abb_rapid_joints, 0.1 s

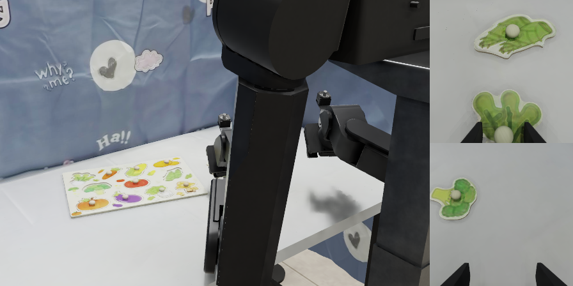R joints 19 0 25 -125 29 -48 72, 260 -199 82, 61 -36 -71, -51 -86 1, 47. L joints 10 2 -39 91 3 14 -56, 421 -49 17, 64 -30 -71, -43 -90 0, 30. Camera -411 609 510, 74 -56 -37, -60 -80 0
T_ROB_R: MoveAbsJ [19.0,-0.1,24.7,-125.3,29.3,-47.7,72.1], vmax, fine, tool0;
T_ROB_R: g_MoveTo 46.7;
T_ROB_L: MoveAbsJ [10.3,1.7,-38.6,91.1,2.6,14.1,-55.8], vmax, fine, tool0;
T_ROB_L: g_MoveTo 30.0;

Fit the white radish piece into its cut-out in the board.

T_ROB_R: g_MoveTo 48.2;
T_ROB_L: g_MoveTo 5.9;
